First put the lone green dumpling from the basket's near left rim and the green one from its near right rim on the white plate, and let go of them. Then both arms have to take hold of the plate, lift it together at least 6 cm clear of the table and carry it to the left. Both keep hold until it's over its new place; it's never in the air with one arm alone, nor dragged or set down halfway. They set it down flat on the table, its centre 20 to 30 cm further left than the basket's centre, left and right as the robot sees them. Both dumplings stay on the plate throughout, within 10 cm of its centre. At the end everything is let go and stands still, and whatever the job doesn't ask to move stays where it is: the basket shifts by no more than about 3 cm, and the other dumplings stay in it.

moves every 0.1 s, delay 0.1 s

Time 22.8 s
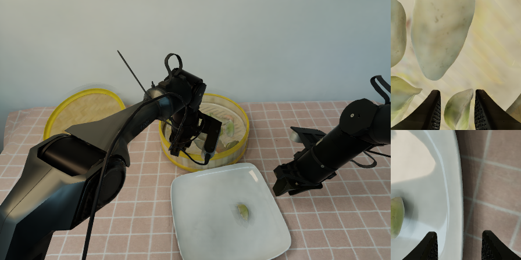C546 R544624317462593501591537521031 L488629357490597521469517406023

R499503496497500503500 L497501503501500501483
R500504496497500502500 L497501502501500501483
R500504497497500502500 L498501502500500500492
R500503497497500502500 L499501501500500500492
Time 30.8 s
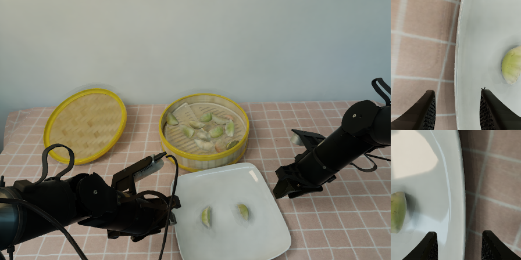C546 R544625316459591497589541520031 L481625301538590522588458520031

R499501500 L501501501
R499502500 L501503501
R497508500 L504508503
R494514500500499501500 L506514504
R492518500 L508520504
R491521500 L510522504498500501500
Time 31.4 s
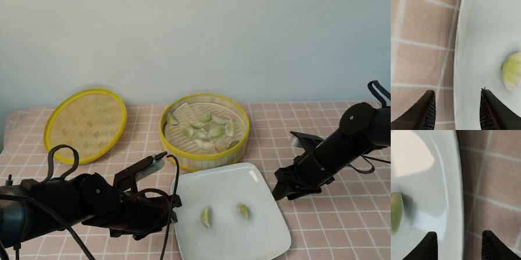C546 R544627316459591496589541519031 L482627303538589524588457520031

R491520499501499500500 L510521503
R491518499 L509519503
R492515499 L509514504
R493513499 L508512505
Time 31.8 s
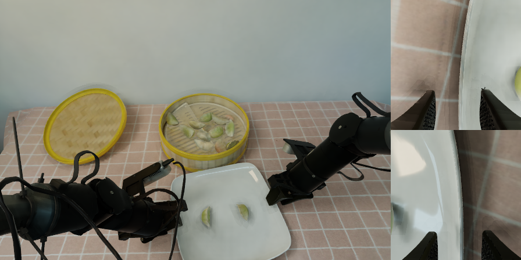C546 R541633316459591496589542520031 L484633303537590522588458521031

R495510499 L507509504
R496507499 L506506503
R497505499 L505504502
R498503498 L504502501
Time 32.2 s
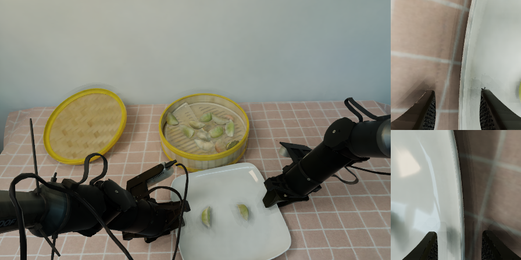C546 R540636316458591496589542520031 L485635304537590523588458521031

R498503498 L504502501
R498503498 L504502500
R498503498501499500468 L504502500500501500468
R499502499501499500468 L503502500499501500468
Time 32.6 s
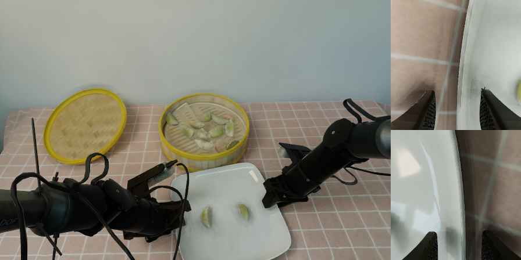C546 R540636316459591496589541520024 L485635305537590523588458520024

R500501500501499500483 L502501500500500500483
R500500500500500500490 L500500500500500500489
R500500500500500500490 L500500500500500500489
R500500500500500500490 L499500500500500500489
hold
R500498499 L499498500
R500496499 L500496499
R501484497 L500484497
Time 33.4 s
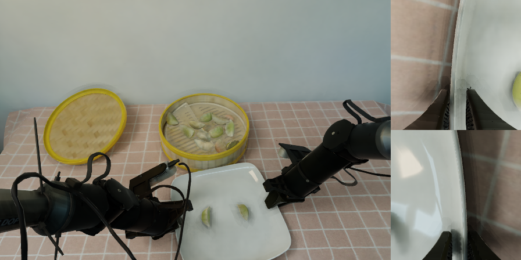C546 R540636316458591496589542520011 L486635305538590523588458520011

R501472494 L500473495
R498456492 L497458492
R496445492 L495447492
R477445492 L477448491
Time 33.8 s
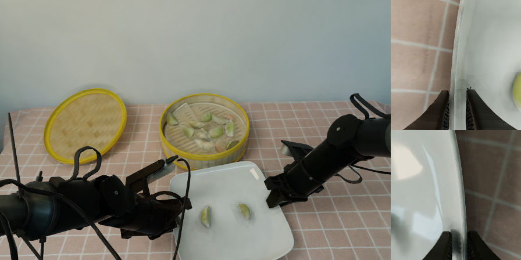C546 R539629313458590495589542518011 L486628302537590521589459520011

R461449494 L460453492
R441461496 L442466494
R431473497 L432478495
R426482499 L427487495
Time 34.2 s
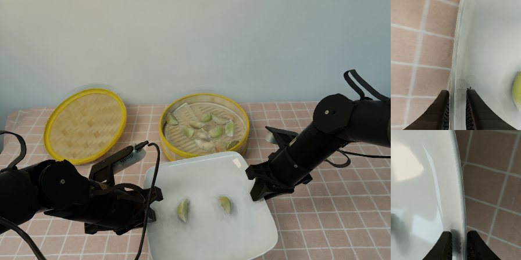C546 R525617311458591495589542518011 L471615300537590521589459520011

R424489499 L426493496
R424491500 L426494497
R424491501503499500490 L426493497
R425494501 L427495498
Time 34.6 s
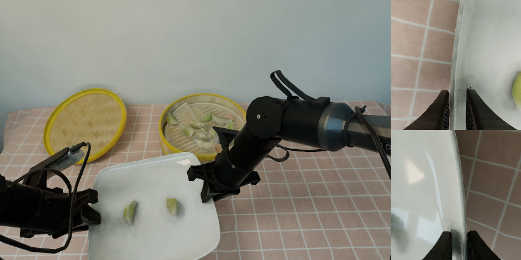C546 R499615310458591494589542519011 L445614298537590522588458521011

R426495501 L426497500
R433505500 L434507498
R441515499 L442516497
R462527499 L462527497
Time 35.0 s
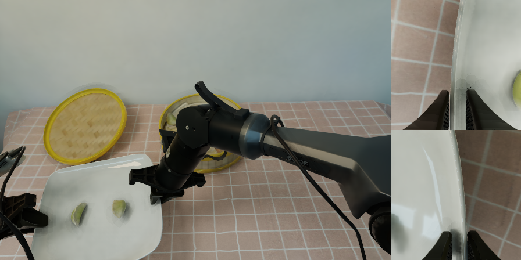C546 R476617310458591496588542520011 L422615299537590523588458521011

R478534501 L478534499
R492534503 L492533501
R498531505 L498530502
R502523504 L501521501
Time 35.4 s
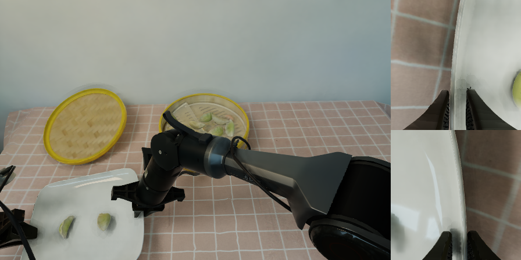C546 R465630309459591495589541518011 L412629298538590522588457521011

R503517503 L502514501
R503511503 L502508501
R503508504 L502505501
R503505504 L502502501
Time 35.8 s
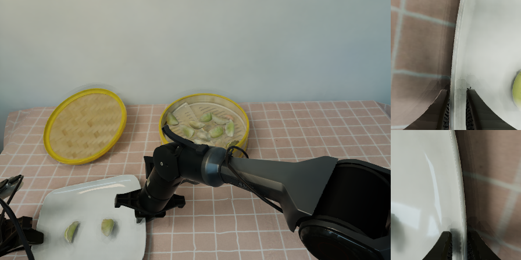C546 R465636309458591496589542519011 L411635298538590523588457520011

R504504502 L503502500
R504504502 L503502499
R504504502 L503502499
R504504503501499498518 L503502499500500499518
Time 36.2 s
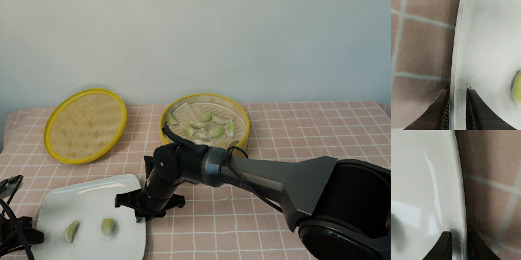C546 R465636309458591496589542519011 L411635298538589523588457520011

R504504502501499498518 L503502499500500499518
R504504502501500498512 L503501499500500499512
R503503501 L503501498
R504503501 L503500498
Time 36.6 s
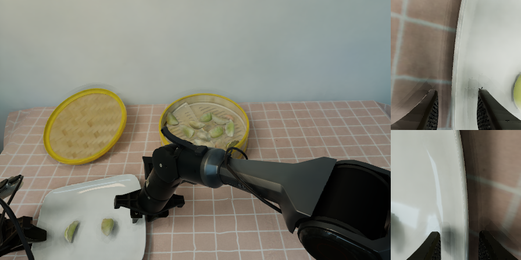C546 R464636309459591497589541521027 L411635298538589524588457520027

R503503501 L502500499
R503503501 L502500499
R503502501 L502500499
R503502501
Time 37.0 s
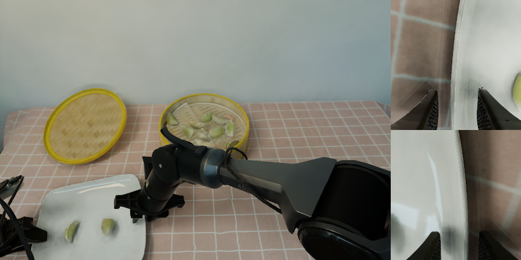C546 R464636309459591497589541520027 L412635298538589524588457520027

R503502500
R502502500
R502502501
R502502500
R502502500
R501501501
R501502500
R501501500
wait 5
R502498501 L498497499
R504495501 L497494499
R510483501 L492482495
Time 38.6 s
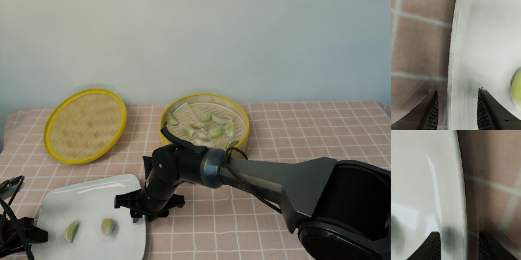C546 R465636310459591497589540520027 L412635298539589523588456520027

R515471500 L486470492
R517459499499499501528 L480461491501500502527
R514448499500499503527 L479459490501500502527
R505452499501499504514 L484469492500500502514
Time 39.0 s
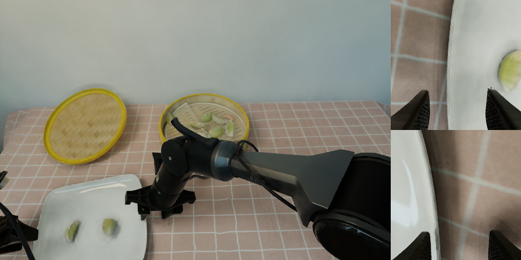C546 R472633310464593495591536519047 L409627295541588523587455520046

R497458499503499506500 L488479495
R492469498503499506500 L492488498
R490474498502499506500 L493492499501500503500
R489476498502499506500 L494495500501500503500
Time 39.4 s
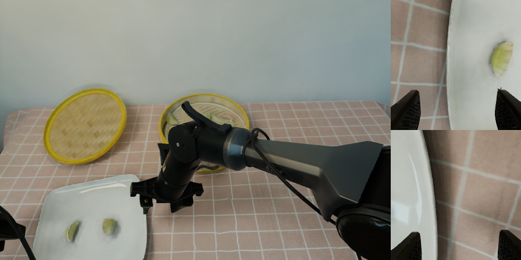C546 R475627310464593495591536519054 L407621294541588522587454520053

R489476498502499506500 L494495500501500503500
R488476498502499506500 L494496501501500503500
R488476498502499506500 L494496501501500503500
R489479499502499505500 L495496501
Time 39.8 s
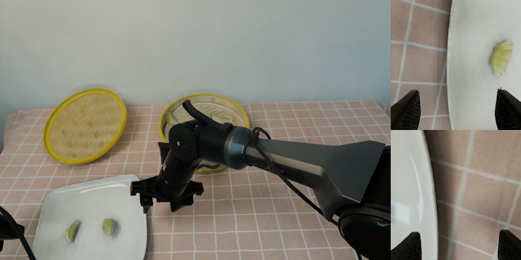C546 R475626311464593495591536519054 L407621294541588523587455520053

R490484498502499504500 L496498500
R493491498501500503500 L498499500
R496497498
R498500498
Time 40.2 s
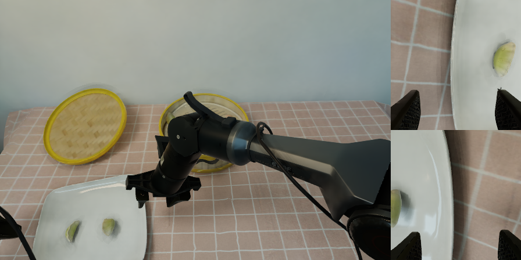C546 R474621311461592497590539520054 L406620294539589523588456520053

hold
hold
hold
hold
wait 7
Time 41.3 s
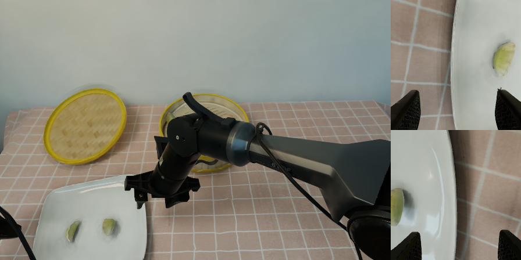C546 R473621311460592497590540520054 L406620294539589523588456520053

hold
hold
hold
hold
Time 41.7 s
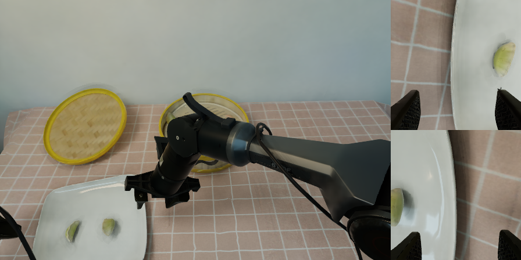C546 R473621311460592497590540520054 L406620294539589523588456520053

done
